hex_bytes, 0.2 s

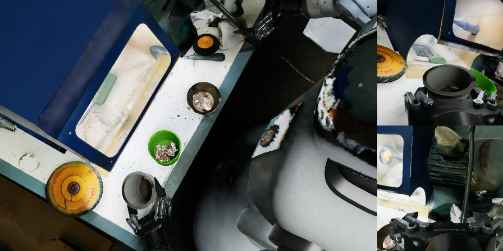R 117 994 525, -81 57 16, 21 3 98, 103. L -113 1118 117, -27 34 90, 79 -46 41, 80. Camera 1197, 0 97 24, 100 0 0

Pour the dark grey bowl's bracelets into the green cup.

80080080080080080000079D7968258547F99C29FB
